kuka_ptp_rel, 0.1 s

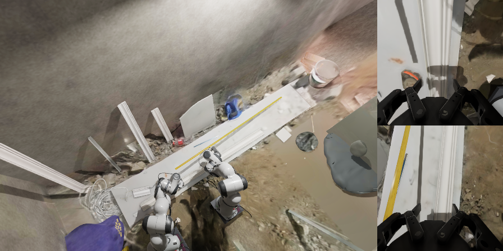R joints 45 -4 -64 -153 -38 152 100, 407 -463 114, 2 -25 -97, -100 -7 -1, 88. L joints -21 14 -19 -132 24 131 33, 388 47 92, -1 30 -95, -100 2 2, 88. Camera 0 -1 2371, 34 -19 -92, -55 -84 -3

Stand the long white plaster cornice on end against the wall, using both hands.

R: PTP_REL {A1 0.28, A2 1.52, A3 -0.59, A4 -0.30, A5 1.37, A6 1.47, A7 -0.85}
L: GRIP(88.4)
